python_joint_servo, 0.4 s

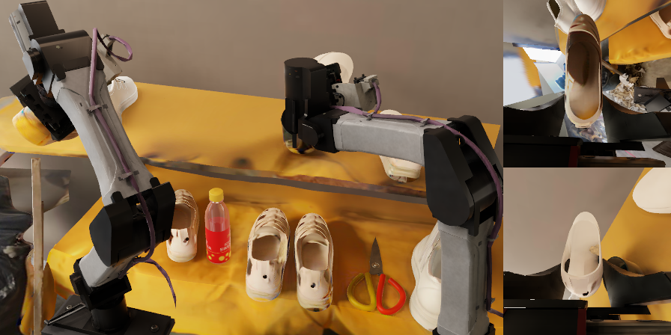R joints 54 102 87 11 64 73, 411 15 402, 98 -18 -4, -10 -35 -93, 66. L joints 55 49 94 -84 13 71, 101 438 427, 63 48 -61, -12 -72 -69, 67. Camera -592 -130 827, 82 23 -52, 27 -96 0
right.servo_j([0.937, 1.786, 1.513, 0.185, 1.113, 1.272])
right.gripper.move(0.066)
left.servo_j([0.952, 0.854, 1.634, -1.461, 0.234, 1.239])
left.gripper.move(0.067)

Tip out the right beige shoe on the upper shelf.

right.servo_j([1.046, 1.972, 1.748, 0.175, 1.314, 1.530])
right.gripper.move(0.026)
left.servo_j([1.216, 0.791, 1.482, -1.445, 0.274, 1.306])
left.gripper.move(0.026)
